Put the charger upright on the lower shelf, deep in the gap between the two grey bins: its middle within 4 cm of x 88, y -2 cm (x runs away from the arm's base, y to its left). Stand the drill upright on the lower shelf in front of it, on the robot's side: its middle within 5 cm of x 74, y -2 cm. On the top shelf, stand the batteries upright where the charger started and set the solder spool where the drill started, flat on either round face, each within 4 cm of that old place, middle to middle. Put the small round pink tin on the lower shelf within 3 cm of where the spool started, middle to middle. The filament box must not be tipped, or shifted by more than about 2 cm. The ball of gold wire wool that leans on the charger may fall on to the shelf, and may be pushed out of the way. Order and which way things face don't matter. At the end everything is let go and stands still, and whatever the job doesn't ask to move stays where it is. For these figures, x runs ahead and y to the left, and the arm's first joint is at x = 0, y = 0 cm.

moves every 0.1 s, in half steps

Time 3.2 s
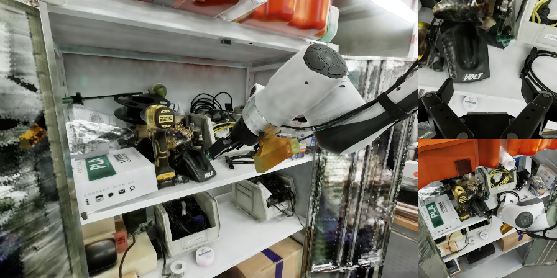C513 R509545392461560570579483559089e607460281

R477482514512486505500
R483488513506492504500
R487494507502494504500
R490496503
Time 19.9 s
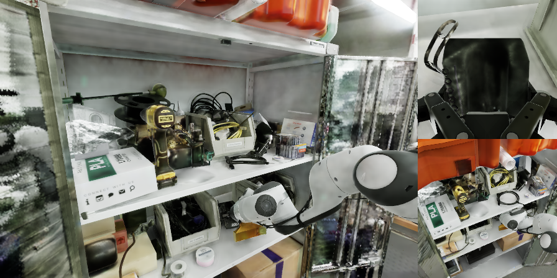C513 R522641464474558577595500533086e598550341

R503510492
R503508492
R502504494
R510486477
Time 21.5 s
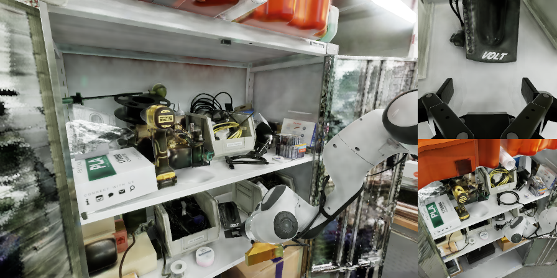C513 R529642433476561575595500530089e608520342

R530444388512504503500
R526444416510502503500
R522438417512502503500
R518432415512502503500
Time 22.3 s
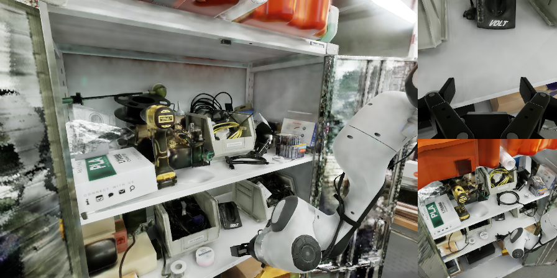C513 R531638409478560577596500527080e609505336

R482364392514496505485e492368421
R488378419514496503494
R486366423514496501500
R479356432514494501500
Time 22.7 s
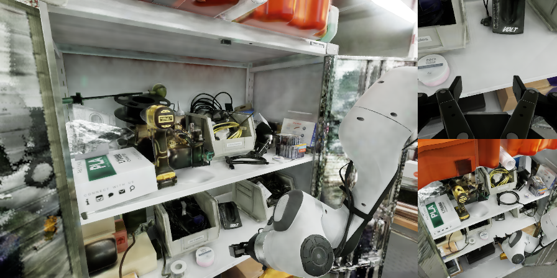C513 R527626397475558578595501530069e608494330

R467342431514494503500
R478370446512494501500
R476366448512492501500
R472364448510490499500
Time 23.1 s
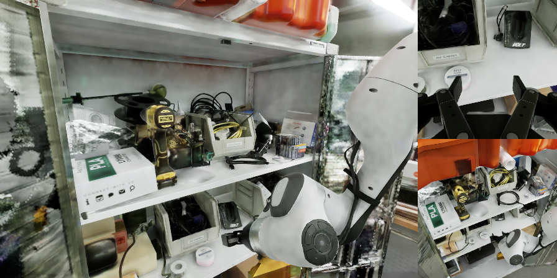C513 R519610391472556578595502532069e606483320

R460350445510488499500
R454338442510486499500
R452334444512486497500
R456336447514486497500
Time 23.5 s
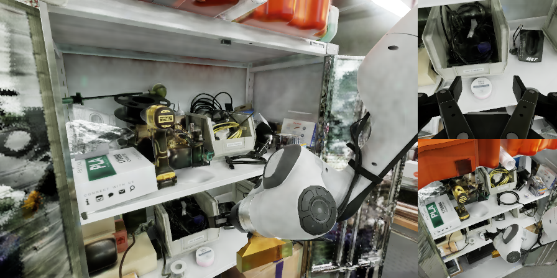C513 R510594386467555577593504537069e605474310

R456342451516486497500
R453346454516486497500
R447350462516486497500
R440350467516486497500
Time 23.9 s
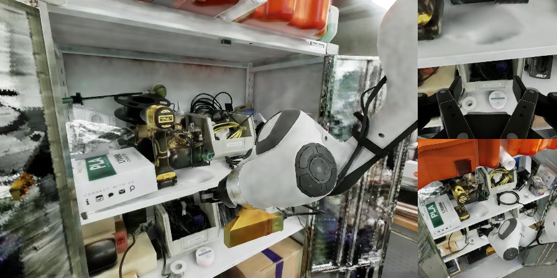C513 R500573380462551577590504542069e603466296

R436354473518484497500
R434358475518484499500
R431362481518484499500
R427366485518484499500
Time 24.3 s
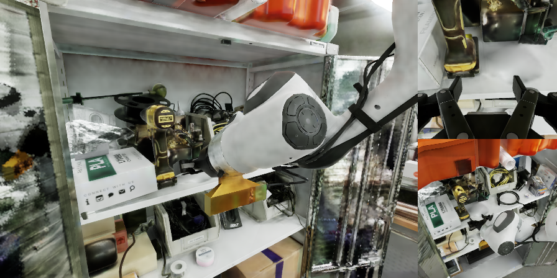C513 R486550377454545576587504550069e602463288

R423370490520484501500
R420374494520484501500
R446414494514490499500
R472452494510494497500
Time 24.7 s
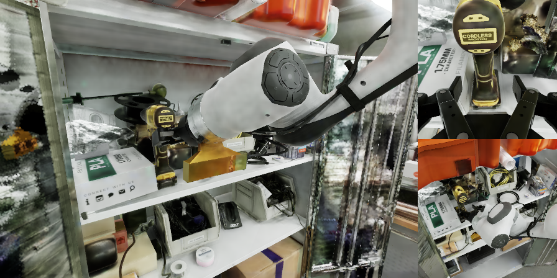C513 R475532377448538576583503555069e601463286

R490486493506496496500
R501502492504496494500
R503506492504496494500
R503504492504498494500
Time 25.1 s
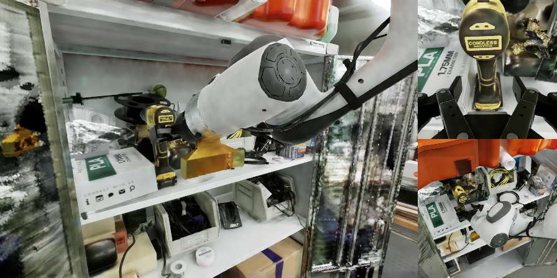C513 R474532377448538576583502556069e601463286

R502502494
R504500496
R508500499
R510502503
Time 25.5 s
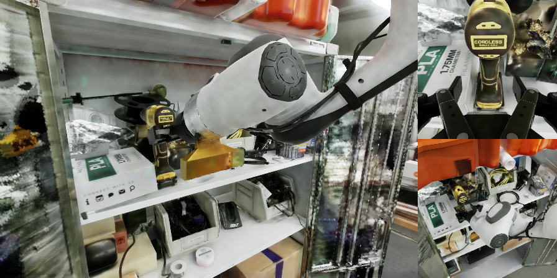C513 R473532376447538576582501557069e601463286

R508500503
R506498500
R504496500
R504496500
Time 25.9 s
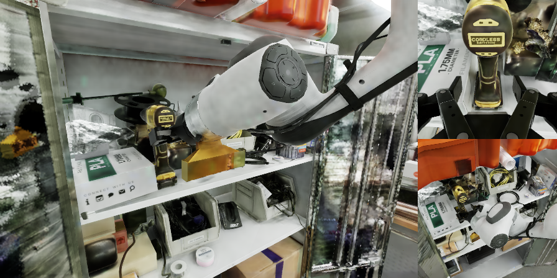C513 R474532376448539576582500557069e601463286

R504496500
R504496500
R502496498
R502496498
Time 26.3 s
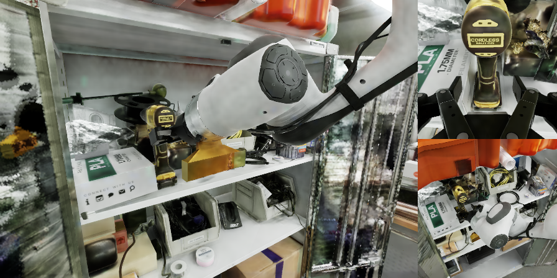C513 R474532376448538576583499556069e601463286

hold
hold
hold
hold
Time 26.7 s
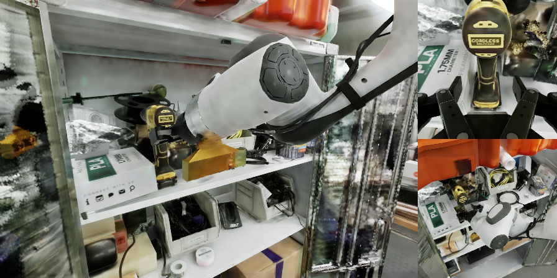C513 R474532376448538577583499557069e601462286

hold
R489508517
R475516534
R460528553
R441540570496496504500
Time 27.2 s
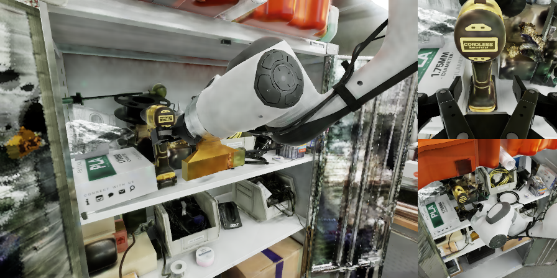C513 R474532380449536578584498555069e601464289

R442540558494494504500
R437546559492494501500
R435548559494494500500
R436542557496494500500
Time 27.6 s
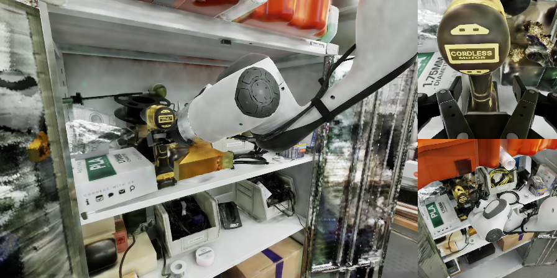C513 R469535388448536578583501555069e600469300

R438542554496496500500
R446540546496496498500
R453538541496496498500
R462532529498496496500
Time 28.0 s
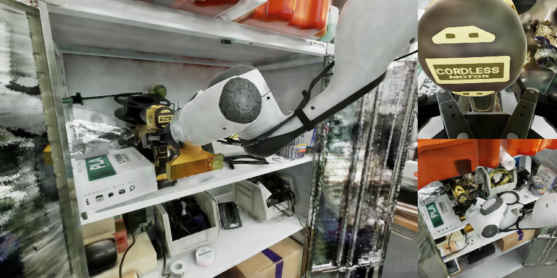C513 R464538393448536577583502555069e598474308

R470526520
R475524512
R479520508
R481520509498496496460
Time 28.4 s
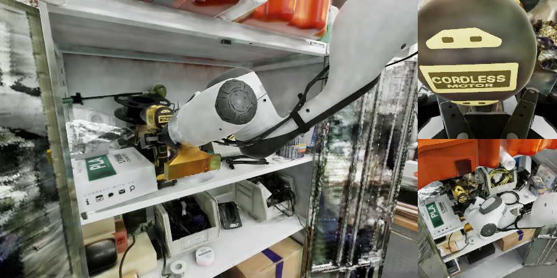C513 R463539394447536577583502556068e597475310

R483522509498496496460
R483522509498498498460
R488518505498498498460
R492510503498498500460
